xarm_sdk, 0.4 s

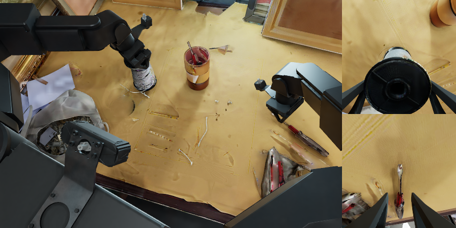R 614 -262 41, -10 -25 -96, 93 -36 0, 35. L 555 231 157, 19 -6 -98, -31 -95 0, 89. Base. Camera 169 -177 759, 37 31 -88, 47 -88 -11
right.set_servo_cartesian([613.9, -262.1, 41.3, 179.8, 15.8, 68.6])
right.set_gripper_position(295)
left.set_servo_cartesian([555.4, 231.5, 156.7, -179.9, -11.8, -18.1])
left.set_gripper_position(754)
base.move(0.0, 0.0, 0.0)

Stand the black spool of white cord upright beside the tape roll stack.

right.set_servo_cartesian([614.2, -262.5, 33.6, 179.7, 15.7, 68.5])
right.set_gripper_position(304)
left.set_servo_cartesian([600.5, 210.9, 156.7, -179.4, -12.2, -18.1])
left.set_gripper_position(615)
